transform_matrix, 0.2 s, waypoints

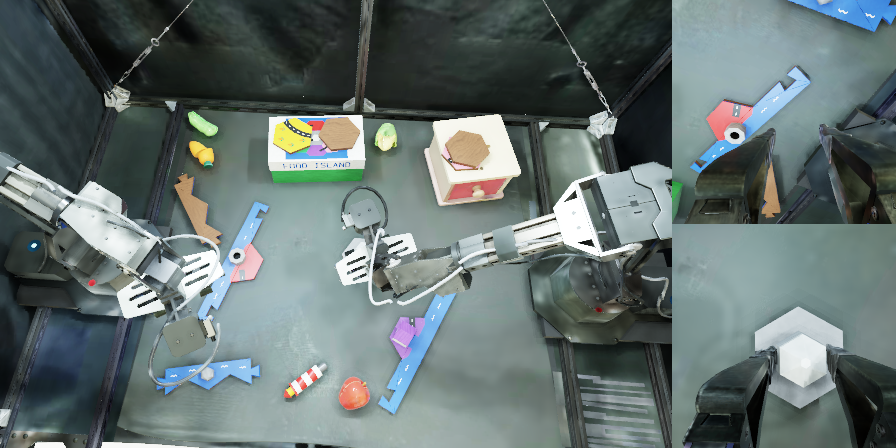R 51 -30 43, 50 22 -84, 44 -90 3, 38. L -87 268 151, -1 1 -100, -50 87 1, 34. Camera -271 19 890, 41 1 -91, 5 -100 1
right matrix: 0.742 0.444 0.502 0.051 0.385 -0.895 0.224 -0.030 0.549 0.027 -0.835 0.043; gripper: 0.038
left matrix: -0.865 -0.501 -0.013 -0.087 -0.501 0.865 0.007 0.268 0.008 0.013 -1.000 0.151; gripper: 0.034

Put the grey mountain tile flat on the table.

right matrix: 0.717 0.507 0.479 0.043 0.422 -0.862 0.281 -0.008 0.555 0.001 -0.832 0.052; gripper: 0.000
left matrix: -0.866 -0.500 -0.013 -0.087 -0.500 0.866 0.009 0.268 0.007 0.014 -1.000 0.151; gripper: 0.035
